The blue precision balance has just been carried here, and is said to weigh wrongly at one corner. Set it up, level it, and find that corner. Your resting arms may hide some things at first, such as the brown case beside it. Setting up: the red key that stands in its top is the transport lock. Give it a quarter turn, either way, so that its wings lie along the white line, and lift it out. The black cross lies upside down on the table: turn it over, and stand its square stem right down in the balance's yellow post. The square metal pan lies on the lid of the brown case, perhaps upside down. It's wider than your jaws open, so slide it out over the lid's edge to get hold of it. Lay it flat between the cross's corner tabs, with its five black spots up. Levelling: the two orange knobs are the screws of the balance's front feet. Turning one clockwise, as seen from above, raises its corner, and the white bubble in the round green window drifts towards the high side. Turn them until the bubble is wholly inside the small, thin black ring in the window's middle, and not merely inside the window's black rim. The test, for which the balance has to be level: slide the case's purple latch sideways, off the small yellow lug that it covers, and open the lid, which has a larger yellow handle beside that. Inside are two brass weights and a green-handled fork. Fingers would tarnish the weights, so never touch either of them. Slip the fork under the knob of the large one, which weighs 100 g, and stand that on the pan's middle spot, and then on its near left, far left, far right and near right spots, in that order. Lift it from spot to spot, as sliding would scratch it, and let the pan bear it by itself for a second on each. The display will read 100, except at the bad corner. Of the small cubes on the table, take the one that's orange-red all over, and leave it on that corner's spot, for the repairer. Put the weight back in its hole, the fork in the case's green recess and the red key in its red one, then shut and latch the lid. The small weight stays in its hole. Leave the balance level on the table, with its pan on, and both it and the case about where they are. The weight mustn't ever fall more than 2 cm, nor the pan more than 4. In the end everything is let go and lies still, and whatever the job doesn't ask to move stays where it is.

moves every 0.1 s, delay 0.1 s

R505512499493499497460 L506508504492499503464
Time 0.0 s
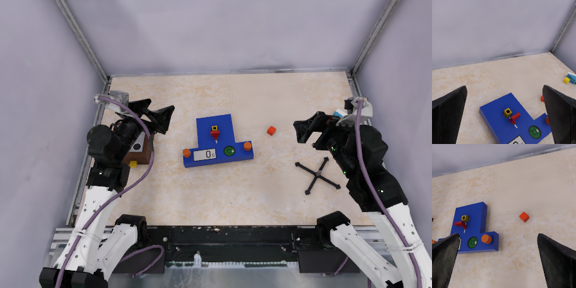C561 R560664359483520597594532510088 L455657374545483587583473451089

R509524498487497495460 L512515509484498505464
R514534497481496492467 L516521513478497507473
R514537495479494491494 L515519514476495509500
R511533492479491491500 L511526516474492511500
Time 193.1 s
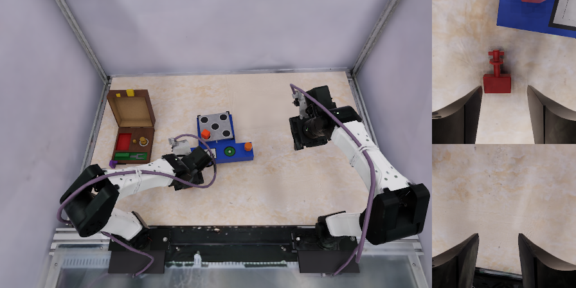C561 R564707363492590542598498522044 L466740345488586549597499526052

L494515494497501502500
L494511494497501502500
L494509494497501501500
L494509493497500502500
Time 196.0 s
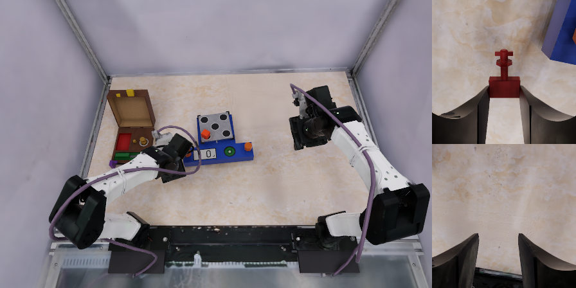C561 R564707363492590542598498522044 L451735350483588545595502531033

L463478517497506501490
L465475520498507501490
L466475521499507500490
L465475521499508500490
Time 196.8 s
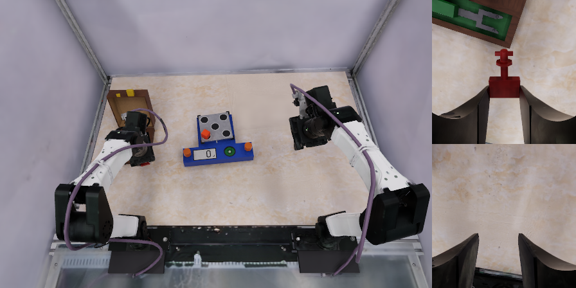C561 R564707363492590542598498522044 L425727361481590539595507530033

L466485527498510500490
L466485529499511499490
L469491532501513499490
L472496534503515498490
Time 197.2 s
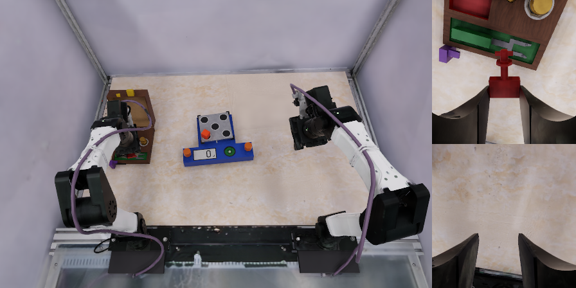C561 R564707363492590542598498522044 L413724369482591536596509526033

L474501537505517497490
L476505542508518497490
L476507546511518497490
L479506546513517497490
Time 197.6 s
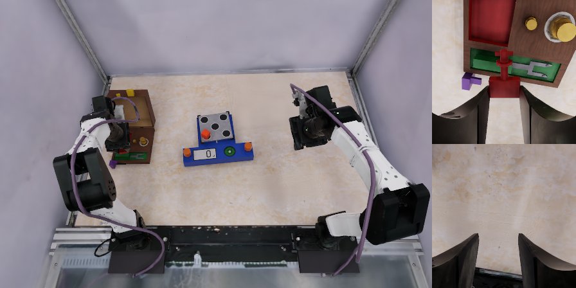C561 R564707363492590542598498522044 L404729375489593536599506515033

L485502540513514497490
L490502534512511498490
L495501529511509499490
L497503525510507500490
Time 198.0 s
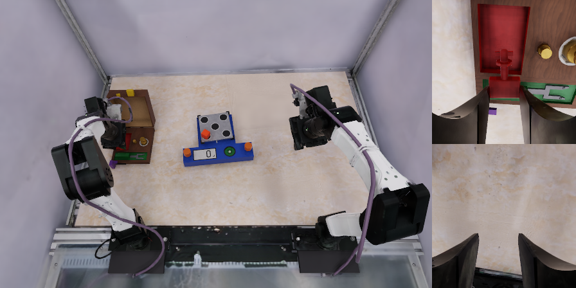C561 R564707363492590542598498522044 L398734382495591541600503505033

L498502521508505499490
L499503516506503499490
L500505511505502499490
L501505509504502499490
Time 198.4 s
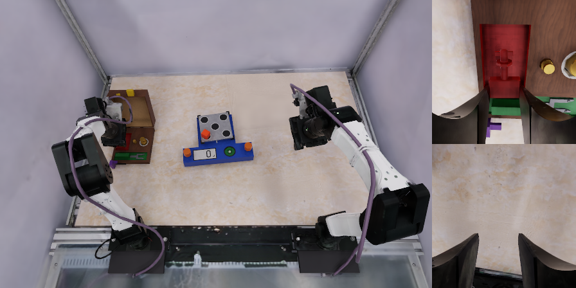C561 R564707363492590542598498522044 L397736386496589544600503502033

L502507508504502499490
L502507507504502499490
L502508507504502499490
L502505507504502498490
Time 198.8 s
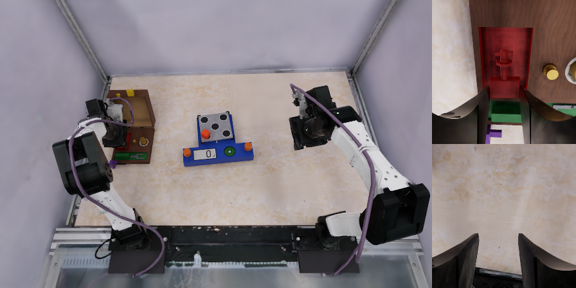C561 R564707363492590542598498522044 L397739386496589545600503501033

L502501508504502498490
L502499509504501498490
L502498508504501499490
L502498507503501499490
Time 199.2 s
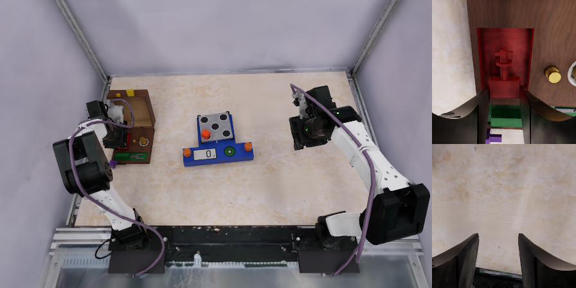C561 R564707363492590542598498522044 L397740386497589545600503501033

L502498507503501499490
L502498506502501499490
L502498505
L502499503
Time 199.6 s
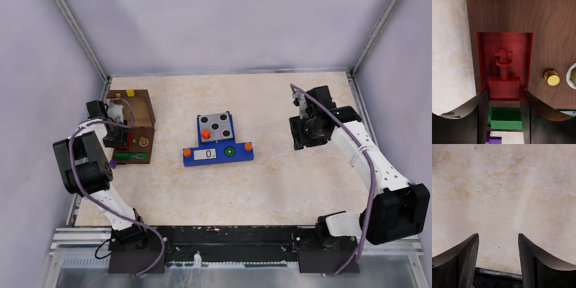C561 R564707363492590542598498522044 L397740387497588547600503501033

L501498503
L501498502
L500498502
L500498502
L500498501
L500498501
L499498501
L499498501
L499498501
L500498501
L499498501
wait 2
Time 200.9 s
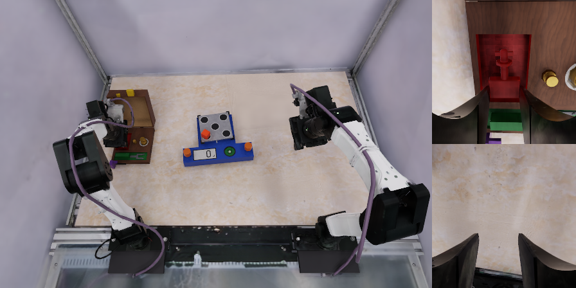C561 R564707363492590542598498522044 L398740387498588547600502500033

hold
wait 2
L501500499500500499514
L500500499500500500509
L501500499500500500509
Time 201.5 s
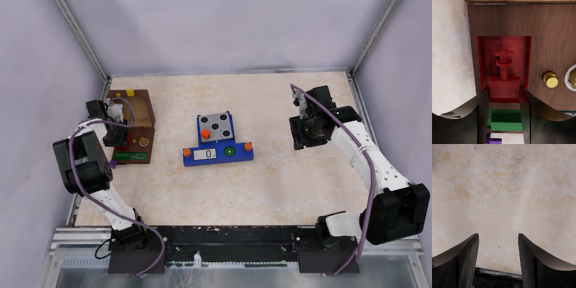C561 R564707363492590542598498522044 L397740388498588548600502500038

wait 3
L500497499
L500494499
L500480499
L501466500
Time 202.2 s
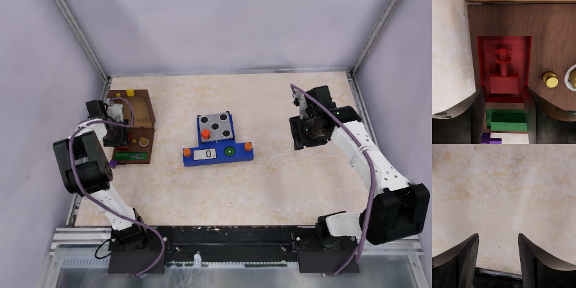C561 R564707363492590542598498522044 L398740388498588547600502500042

L505449507502500500500
L510437513503501500500
L516434517504501500500
L522437518503500499500
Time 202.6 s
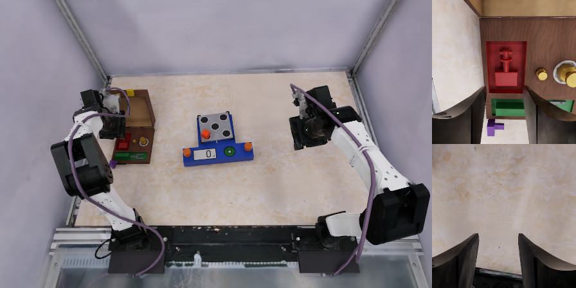C561 R564707363492590542598498522044 L398727392498586550600503499042

L526444518503499498500
L526447518503498498500
L524451523505498498500
L522456527506497498500
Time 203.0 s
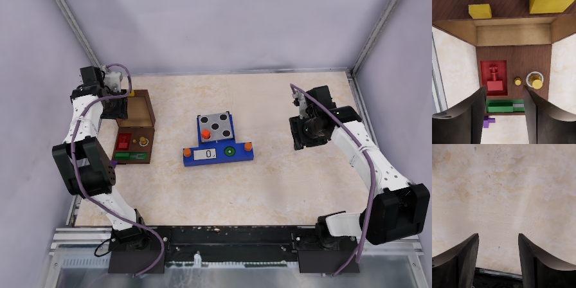C561 R564707363492590542598498522044 L406707402500581558600502496042

L520463532506497498500
L518470536506496498500
L511485525503496499500
L504497512500496499500
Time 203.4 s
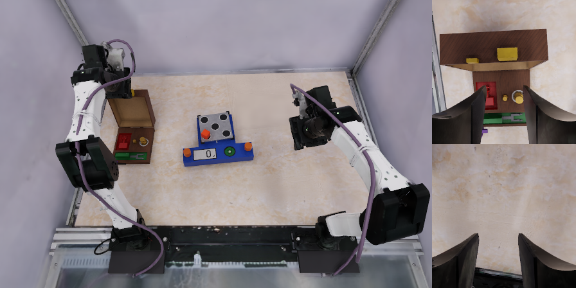C561 R564707363492590542598498522044 L413692413502574567600501496042

L498506500497496500500
L496507499497496500500
L496506500498497501500
L496506501498497501500
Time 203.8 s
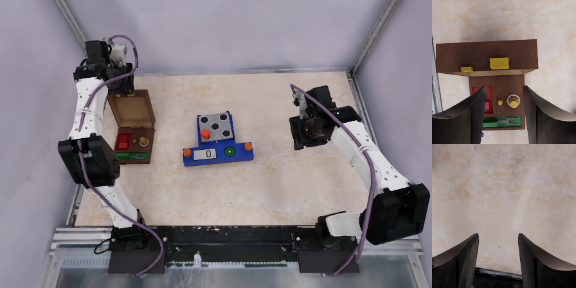C561 R564707363492590542598498522044 L415691415503574567600500496042

L496505501498497501500
L497503501
hold
hold
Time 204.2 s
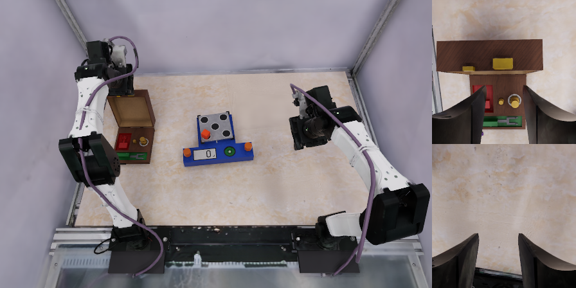C561 R564707363492590542598498522044 L414693415500575566600500499042

L501498500
L501498500
hold
L500504504
L500510509
L501510508
L500513512
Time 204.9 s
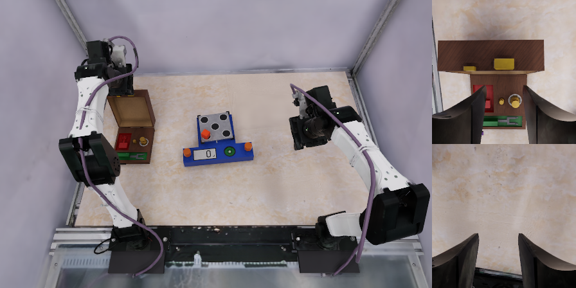C561 R564707363492590542598498522044 L414693415500576565600501499042

L500514513
L500513514
L500511512
L500510511
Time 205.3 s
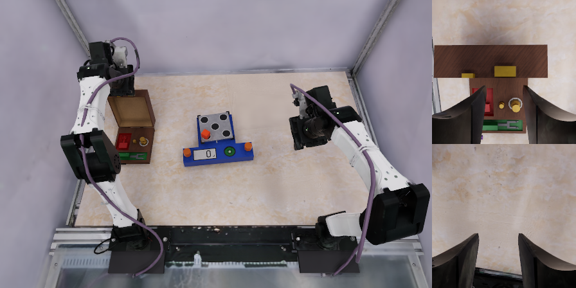C561 R564707363492590542598498522044 L413696417500576565600500500042

L501510511
L501511511
L501513511
L501513511
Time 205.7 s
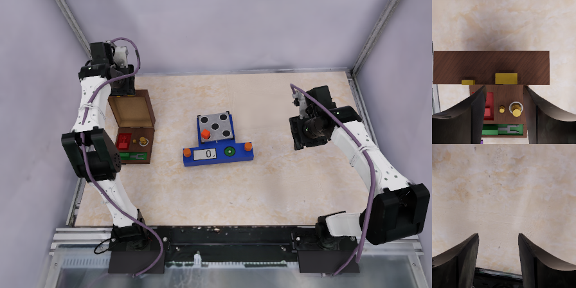C561 R564707363492590542598498522044 L413697419500576565600500500042

L502511509
L502508507
L502506506
L502506505
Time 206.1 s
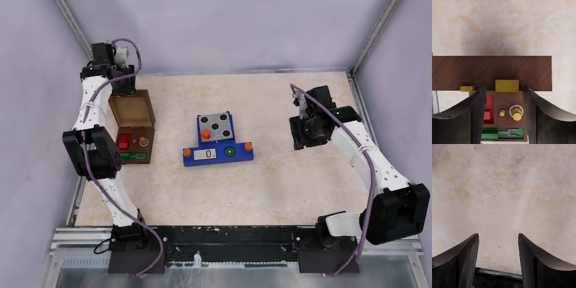C561 R564707363492590542598498522044 L413699420500576565600500500042

L502506504
L502506504
L502507503
L501507502
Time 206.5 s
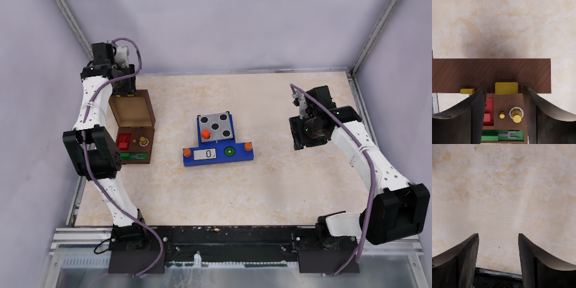C561 R564707363492590542598498522044 L413699421500575566600501500042

L501506501
L500503500
hold
hold
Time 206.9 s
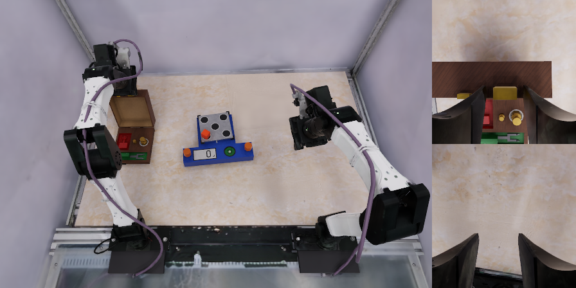C561 R564707363492590542598498522044 L414701422500575566600501500042

hold
hold
L500499498
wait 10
L500499499500500500478
L500499499500500500478
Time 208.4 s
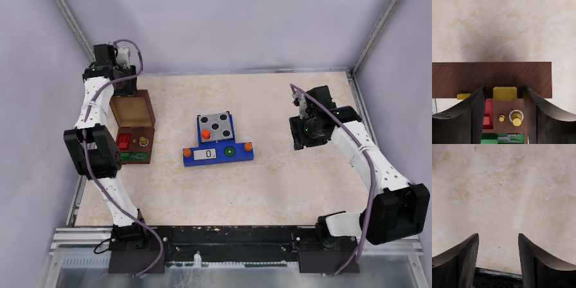C561 R564707363492590542598498522044 L414701422500575566600501500040

L500499499500501500484
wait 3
L500500499500500500507
hold
L500497491
L500496484
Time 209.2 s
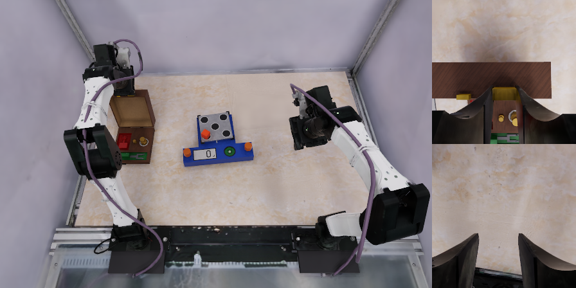C561 R564707363492590542598498522044 L414701422500575566600500499024

L500494472
L501494463
L501496456
L501498453
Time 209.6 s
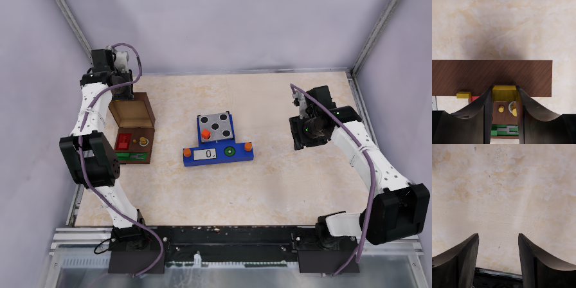C561 R564707363492590542598498522044 L414699414499574567600501500024

L501499467
L501502468
L501504469
L501504471
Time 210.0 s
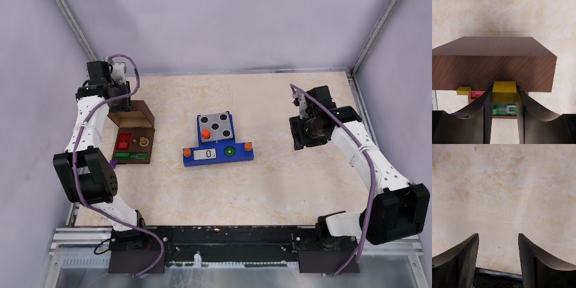C561 R564707363492590542598498522044 L413700401499575566600501501024

L501508467
L501509470502502499500
L501509472503502499500
L501512471503502499500
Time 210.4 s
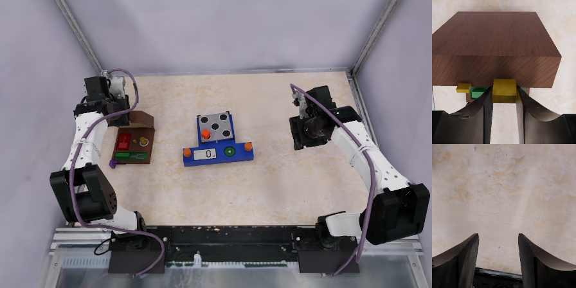C561 R564707363492590542598498522044 L413704389499577564600501501025

L501513474504503499500
L500512478505503499500
L500516479504503500500
L500518480505502500500
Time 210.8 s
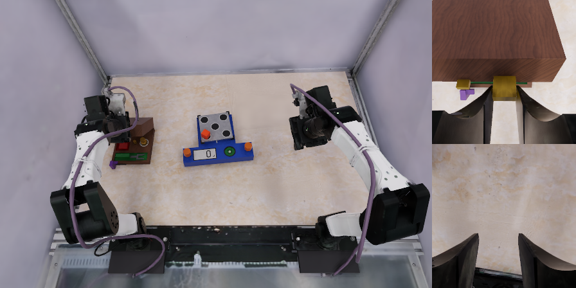C561 R564707363492590542598498522044 L412711378499577564600500501024

L499516485504502500500
L499521484503502500500
L498524486503502500500
L498521490503502500500
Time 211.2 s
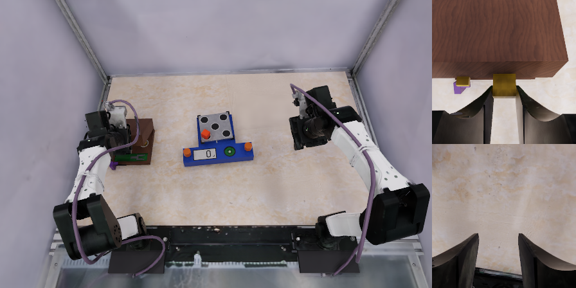C561 R564707363492590542598498522044 L413718371500576565600500500024

L498523492503502500500
L498522496503501500500
L498517499503501500500
L498518500503501500500
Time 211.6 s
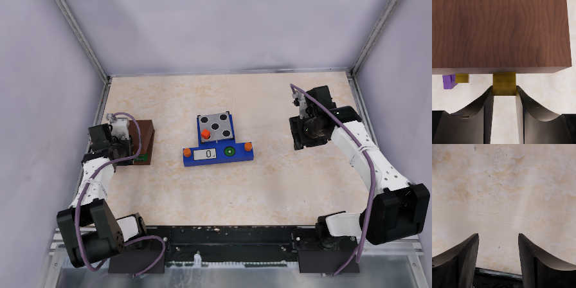C561 R564707363492590542598498522044 L412727365500577564600500500024

L498516502504501500500
L498516502504501500500
L498515503504501500500
L498512505503501500500
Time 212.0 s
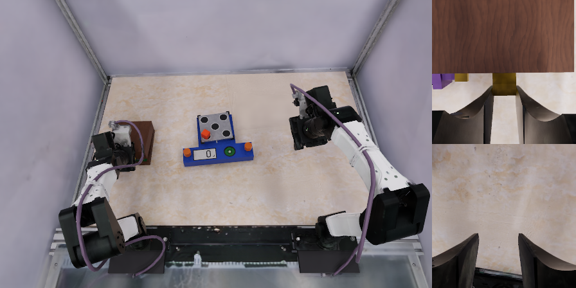C561 R564707363492590542598498522044 L412733363500576565600500500024

L498511505
L497510505
L497510505
L498510506
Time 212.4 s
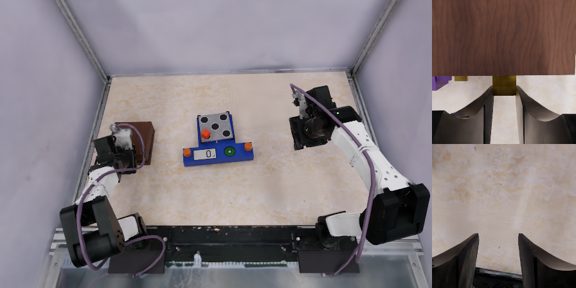C561 R564707363492590542598498522044 L412736363500575566600500500024

L498510506
L497509506
L497506506
L497504507
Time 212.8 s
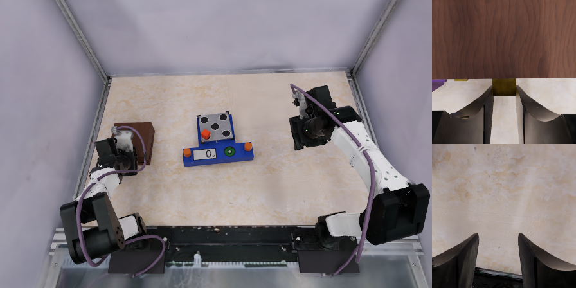C561 R564707363492590542598498522044 L412739362500576565600500500024

L498502507
L497501507
L497501507
L497501507
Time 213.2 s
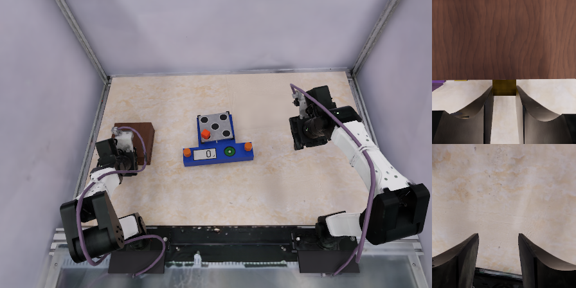C561 R564707363492590542598498522044 L412740362500576565600500500024

L498500507
L498497507
L498495507503500501500
L498495507503500501500
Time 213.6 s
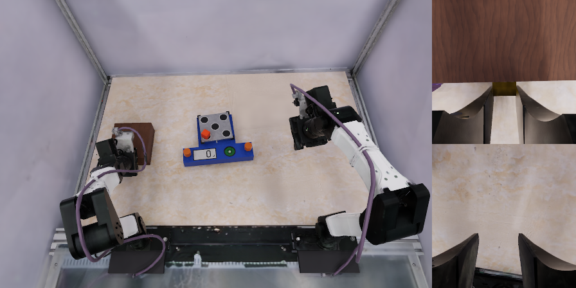C561 R564707363492590542598498522044 L412741362501577564600499499024

L498496507503500501517
L498496507503500501517
L498496505502500501514
hold
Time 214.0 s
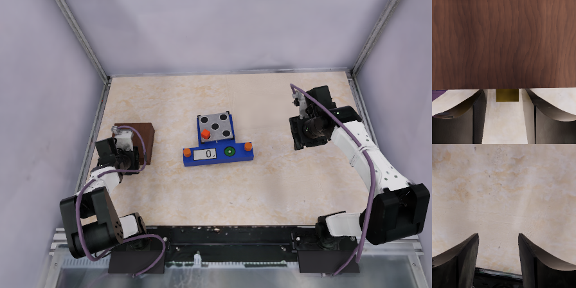C561 R564707363492590542598498522044 L412740365500574567600501499040

L501501496
L502501495
L502501495
L501498493
L501495491
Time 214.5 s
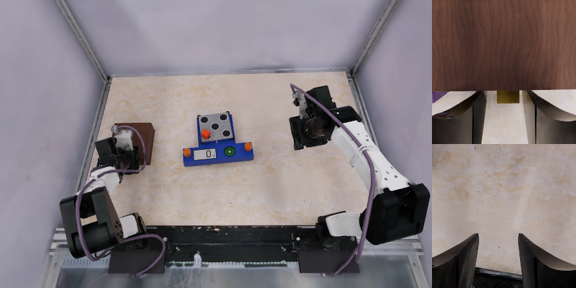C561 R564707363492590542598498522044 L412740364500574567600501499040

L500482484
L499471478
L486472479501504500500
L474481482500509499500
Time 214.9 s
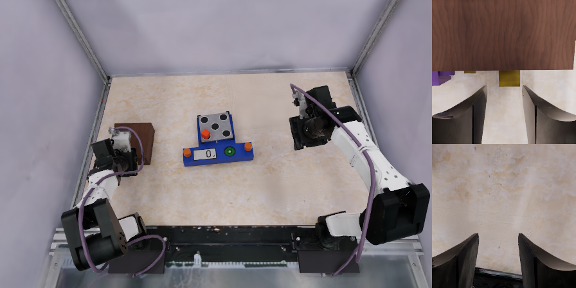C561 R564707363492590542598498522044 L410735360499574568600502500040

L469495484497512497500
L470505487495517496500
L473506493497521496500
L473504498500522497500
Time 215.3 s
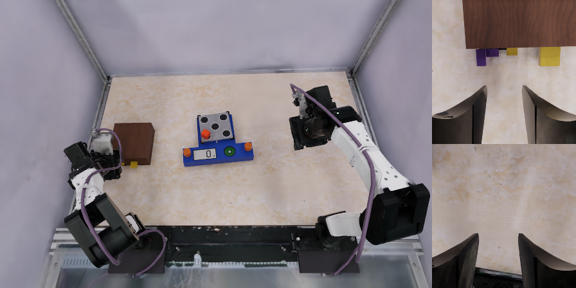C561 R564707363492590542598498522044 L397732356501575566600501497040

L486510507502518498500
L501516513502515498500
L512520518502511498500
L512519522503507498500
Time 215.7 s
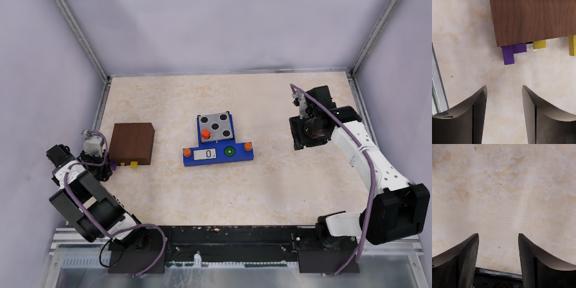C561 R564707363492590542598498522044 L389736357510577563599500485041

L509516520504504499500
L508514515503502499500
L514512509502501498500
L519510505501500497500
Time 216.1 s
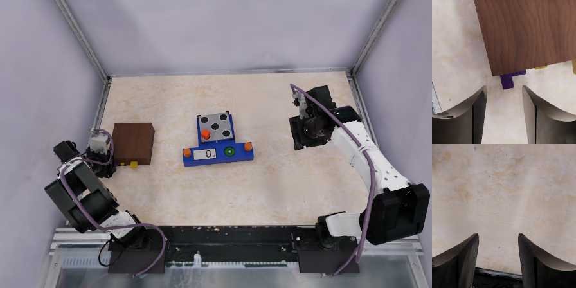C561 R564707363492590542598498522044 L390739362512575565598502480041

L522508501500500497500
L521506499500499497500
L517503499
L512501499
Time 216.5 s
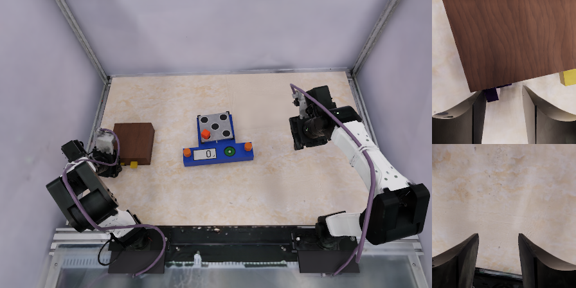C561 R564707363492590542598498522044 L395741363515575565598500478041

L513501498
L514501498
L516501498
L517501498
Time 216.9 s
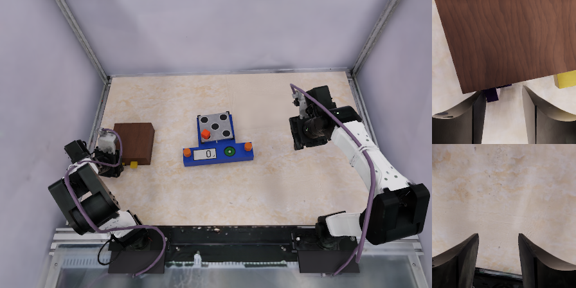C561 R564707363492590542598498522044 L396741363514575565598500479041

L513501498
L510501498
L508501498
L507501498
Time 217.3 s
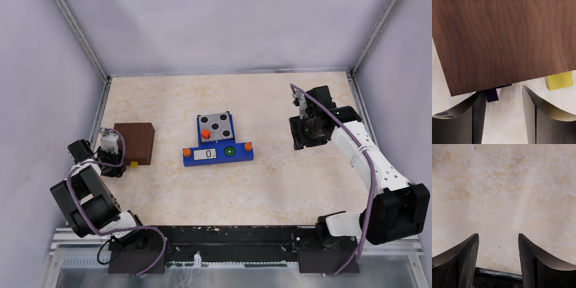C561 R564707363492590542598498522044 L398741363514575565598500479041

L507501498
L507501498
L507501498
L505501498
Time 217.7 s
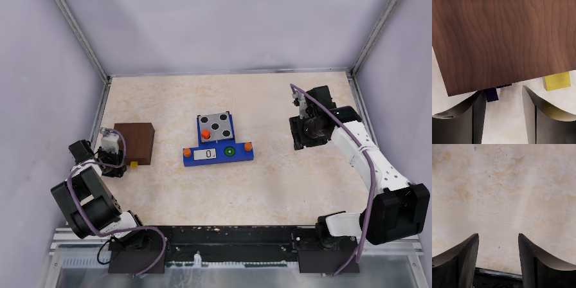C561 R564707363492590542598498522044 L399741363514574565598500479041

L503502498
L501502499
L501502498
L501502498
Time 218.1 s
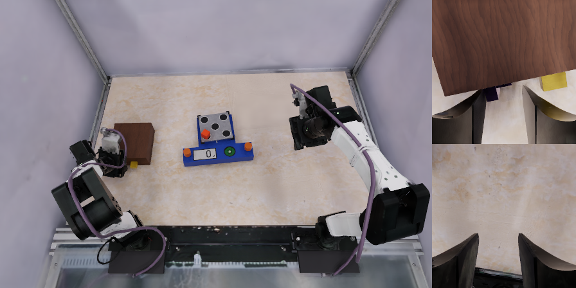C561 R564707363492590542598498522044 L400741363514574566598500480041

L502502499
L501502498
L501502499
L501502499
L501502499
L501501499
L501501499
L501501499
L501501499
L501501499
L501501499
L501501499
L501501499
L498502498
L495502498
L492502499
L490501500
L490494500
L489487501503501502500
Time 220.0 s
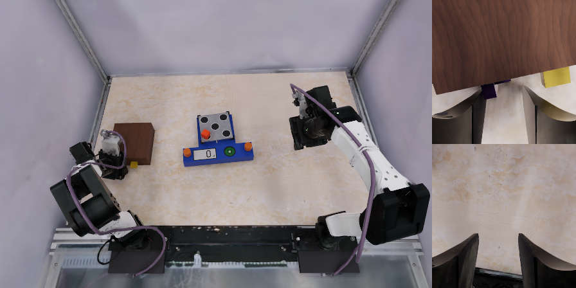C561 R564707363492590542598498522044 L400744361515576563598496480041

L488474496504501503500
L486464489504501504500
L485451484505501504500
L486443483506502505500
